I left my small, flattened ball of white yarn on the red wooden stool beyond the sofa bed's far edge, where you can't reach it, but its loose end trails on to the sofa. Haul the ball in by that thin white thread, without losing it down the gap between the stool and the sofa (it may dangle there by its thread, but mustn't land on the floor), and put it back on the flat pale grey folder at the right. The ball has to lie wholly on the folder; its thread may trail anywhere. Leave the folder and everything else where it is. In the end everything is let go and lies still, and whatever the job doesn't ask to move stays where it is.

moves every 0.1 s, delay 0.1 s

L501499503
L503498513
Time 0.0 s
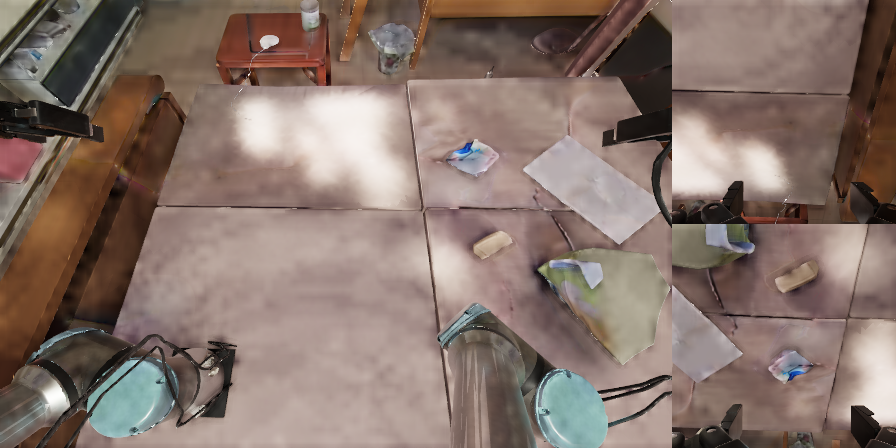C565 R612578324504586550400505500088 L400578326503587550400502501087

L506495528501499500500
L511492547503499500500
L516491566504498501500
L520492586505497501500
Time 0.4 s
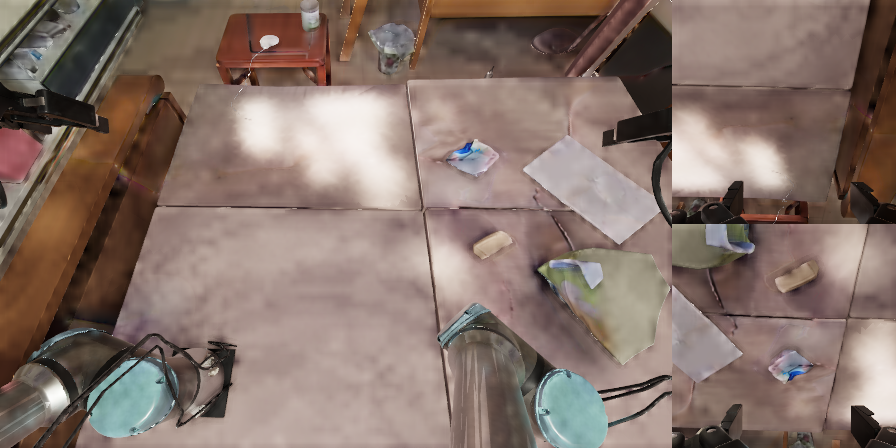C565 R612578324504586550400505500088 L401578332502586550400502500087

L524496605506497501500
L528502622506496501500
L523504598505497501500
L524512608506497501500
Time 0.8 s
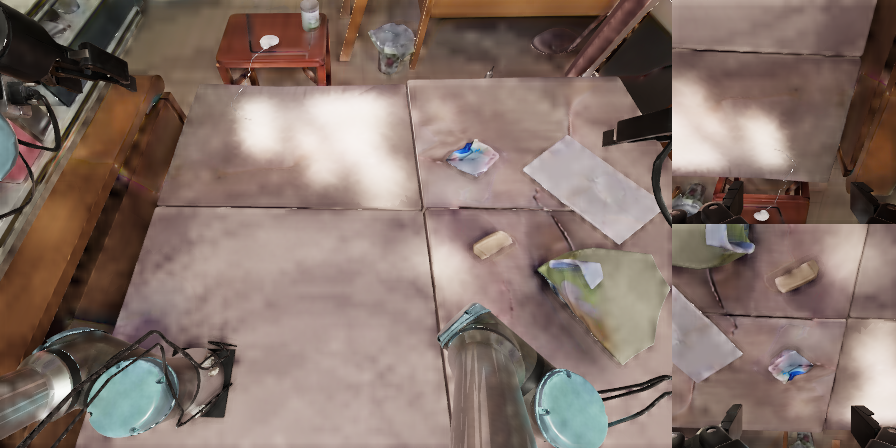C565 R612578324504586550400505500088 L406576355500584554400501498087

L526522618506496501500
L530535635507496501500
L524531609506496501500
L525543617506496501500
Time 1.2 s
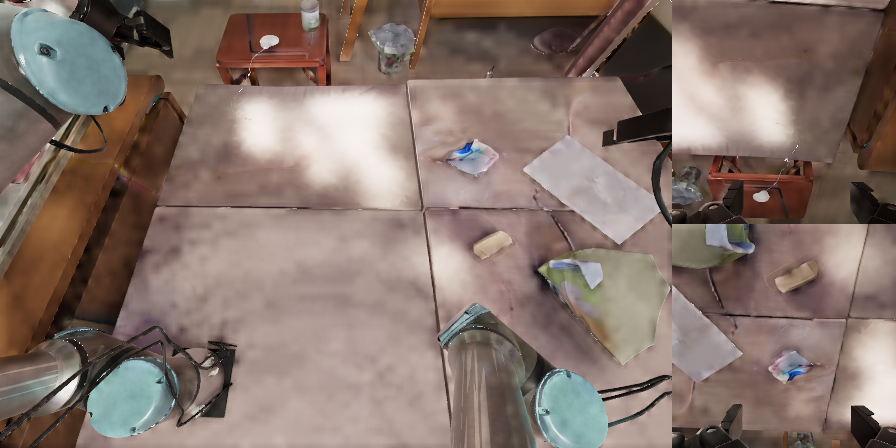C565 R612578324504586550400505500088 L412581383498581558400501495087

L525556621507496501500
L520547596506497501500
L521561604506496501500
L521575607507496501500
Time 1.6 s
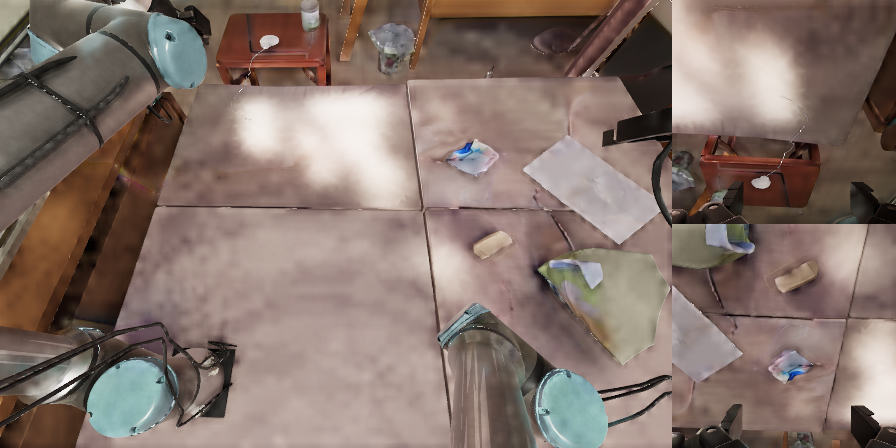C565 R612578324504586550400505500088 L418592410495578562400500492087

L516562585505496501500
L516576590506496501500
L515587589506496501500
L511571570505497501500
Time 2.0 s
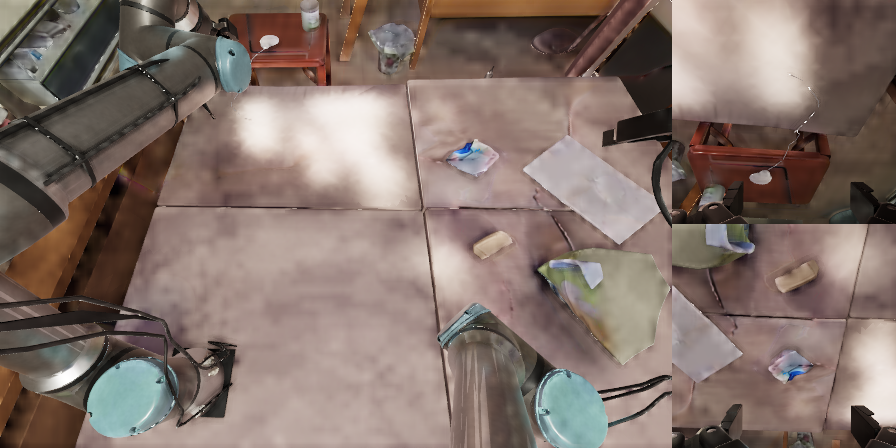C565 R612578324504586550400505500088 L422608433493575565401500489087

L510582570505497501500
L509587566505496500500
L508594564505496500500
L506596558505496500500
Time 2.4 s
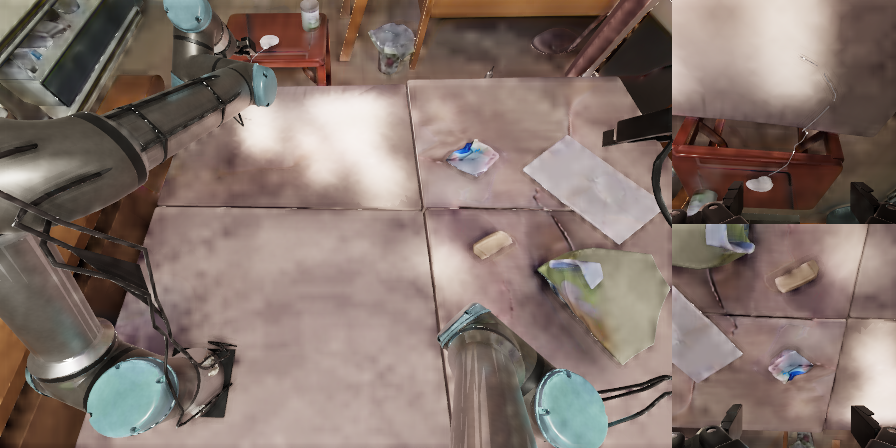C565 R612578324504586550400505500088 L424628451490572568401499486087

L504589549505497500500
L502575538504497501500
L501556527503498500500
L501537517
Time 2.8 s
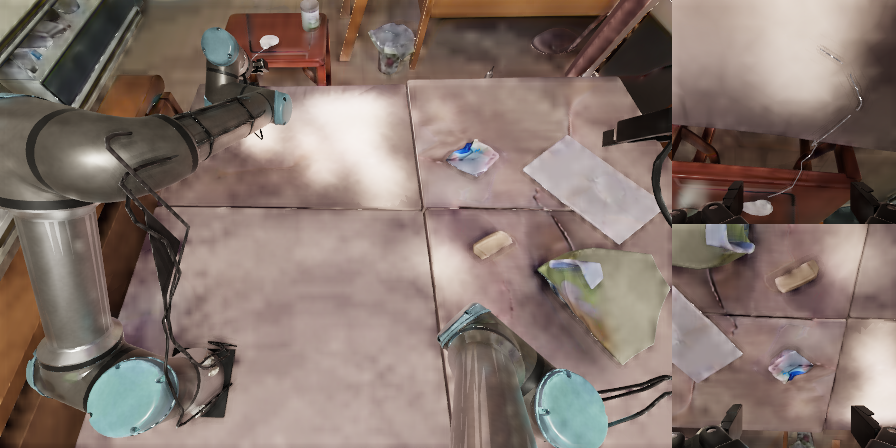C565 R612578324504586550400505500088 L425649463488570571401500484087

L500521510
L500511505
L500505503
L500502501
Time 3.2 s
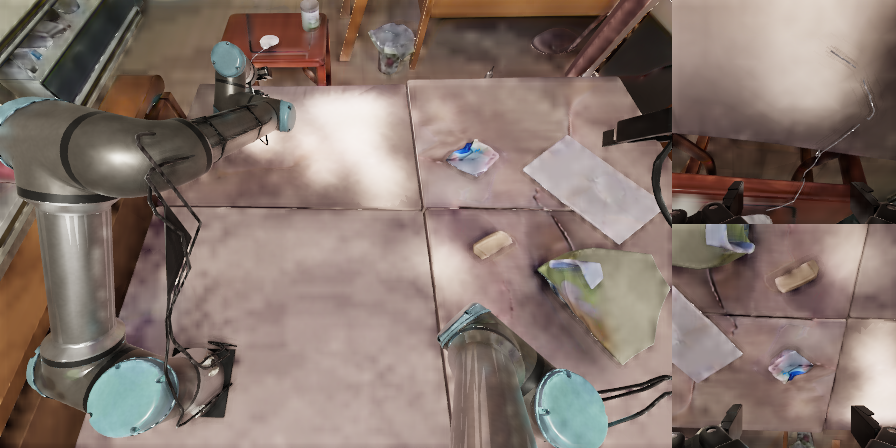C565 R612578324504586550400505500088 L426656466488569571401500483087

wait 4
L499502506501501500500
L499506522503503500500
L496513544506506499500
L492522566509510499500
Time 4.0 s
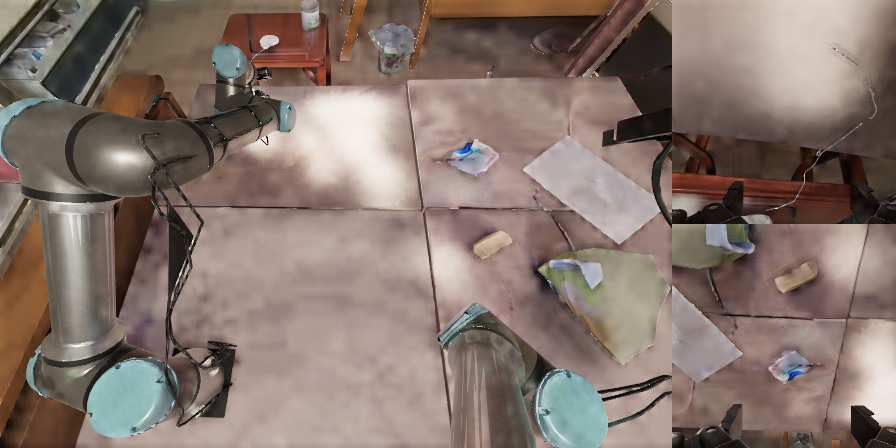C565 R612578324504586550400505500088 L425657468488568572401500483087

L486530581512513499500
L478536587515515500500
L471540584517516501500
L467540572517515502500
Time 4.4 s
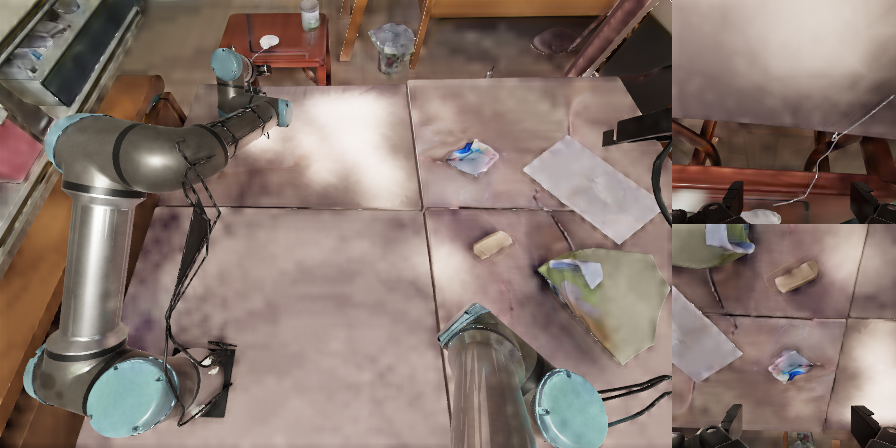C565 R612578324504586550400505500088 L422663486496561579400502493087

L467537557516513502500
L473529539513510502500
L481520523509507502500
L489512512505504501500
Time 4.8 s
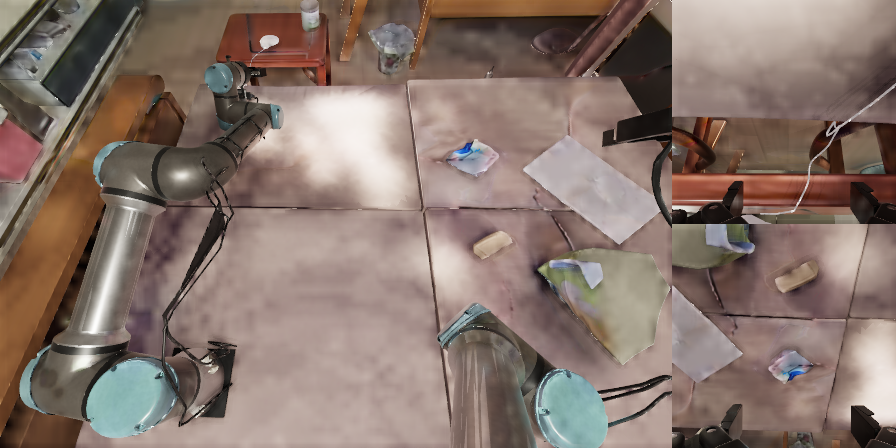C565 R612578324504586550400505500088 L415672501504550586400501504087

L494506506502503501500
L497503503
L499501501
hold
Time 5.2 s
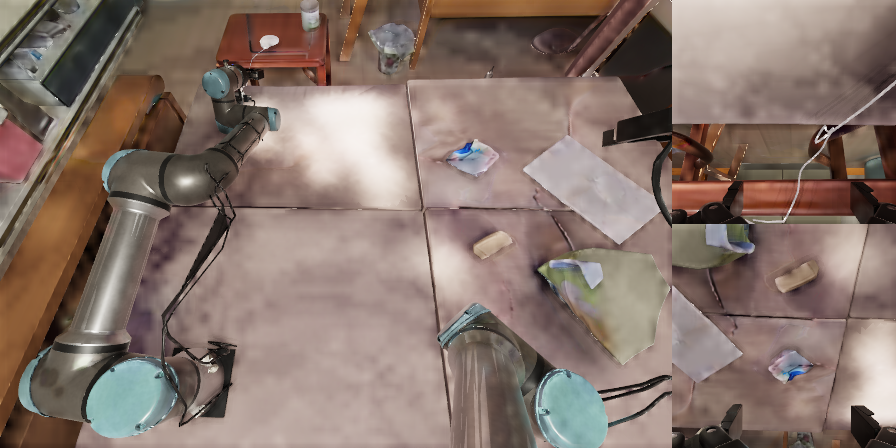C565 R612578324504586550400505500088 L412674503506548588400500507087

hold
hold
hold
hold
L500501502500499500460
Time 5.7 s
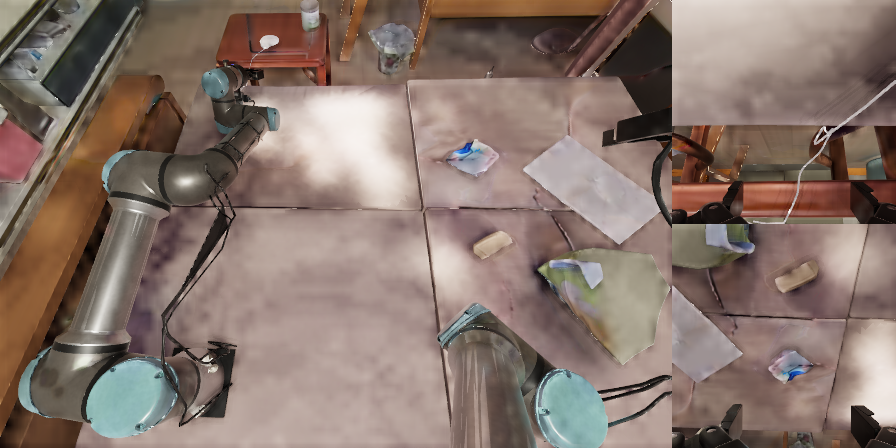C565 R612578324504586550400505500088 L412674503507548588400500508087

L500502505500499500460
L499502507501498500460
L499503508
L500503508501498500470
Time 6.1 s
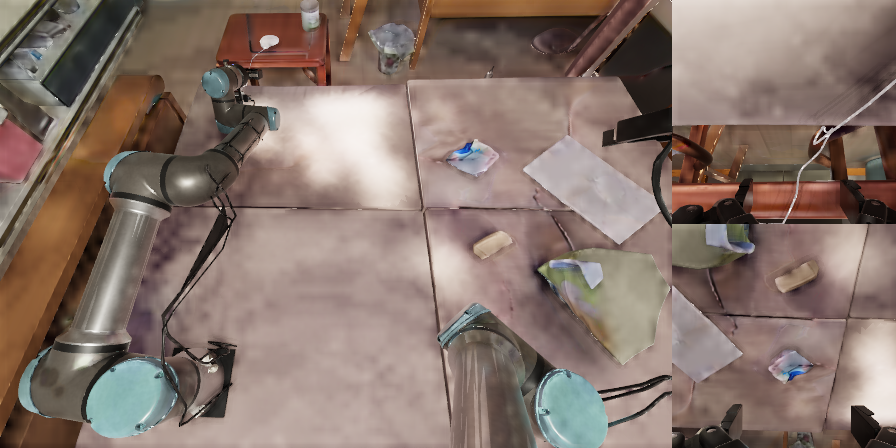C565 R612578324504586550400505500088 L412674504506548588400500507066

L500503507500498500485
L500503507
L500502506
L500502506
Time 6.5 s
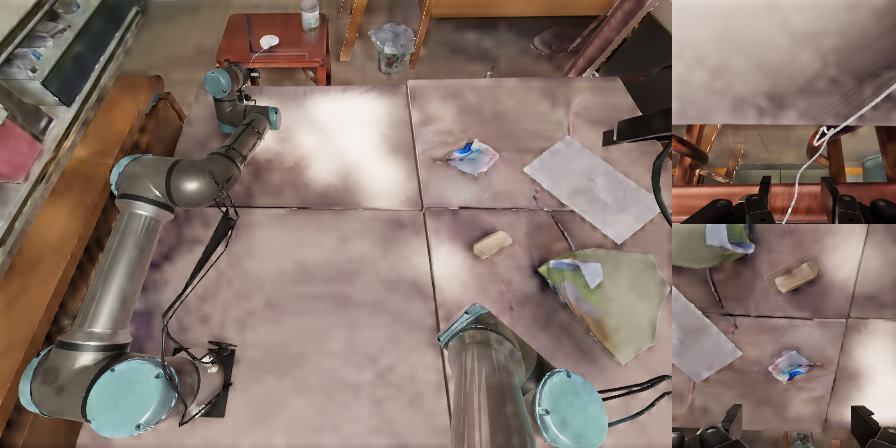C565 R612578324504586550400505500088 L412675506505548588400499506044

L500502505
L500502505
L500502504
L500502504500499500500
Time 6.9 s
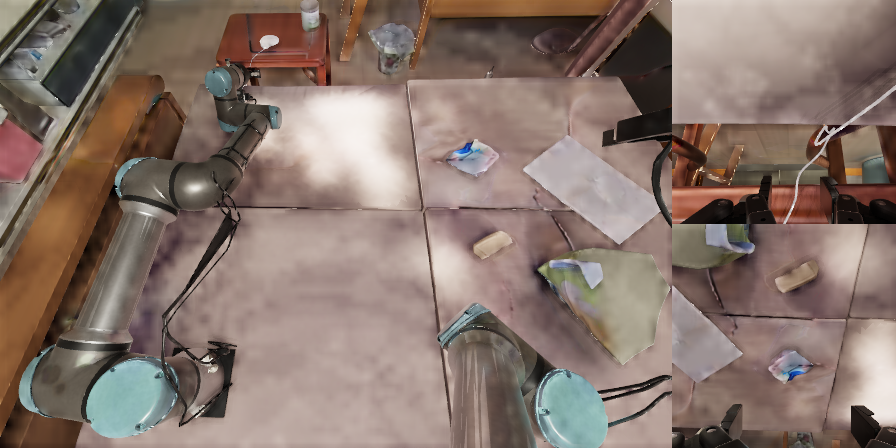C565 R612578324504586550400505500088 L412675507504548588400499505044

L500502504
L499502504
L500501504
L500501504500499499500
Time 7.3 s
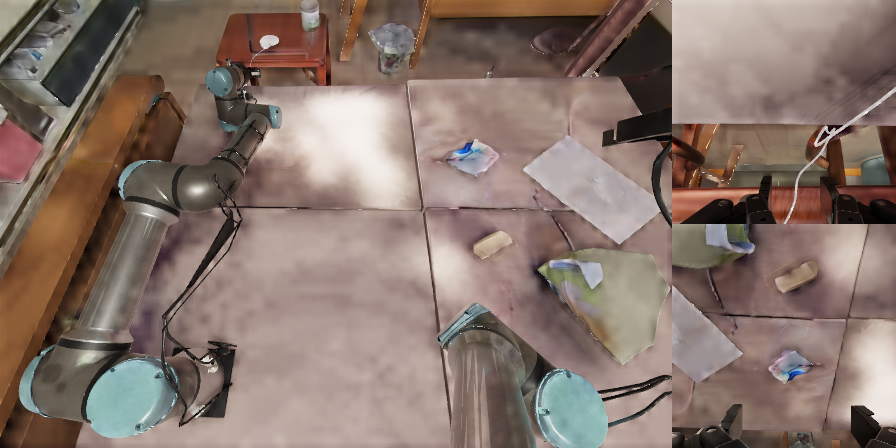C565 R612578324504586550400505500088 L412676508504548588400499505044

L500501503
L500501503500499499481
L500501502500499500481
L500501502500499500467
